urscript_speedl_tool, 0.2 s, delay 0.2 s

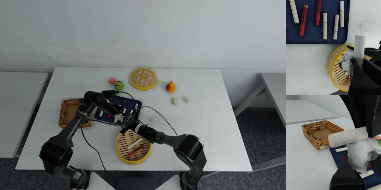R -119 879 407, -79 26 56, 55 -9 83, 44. L -131 823 415, 34 93 15, 93 -32 -18, 14. Camera 1045, 1 84 54, 100 -2 0

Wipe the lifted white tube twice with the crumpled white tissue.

speedl(in_tool([0.000, 0.110, 0.051, 0.00, 0.00, 0.00]), a=5) # right
rq_move(158) # right
speedl(in_tool([0.000, 0.000, 0.000, 0.00, 0.00, 0.00]), a=5) # left
rq_move(255) # left
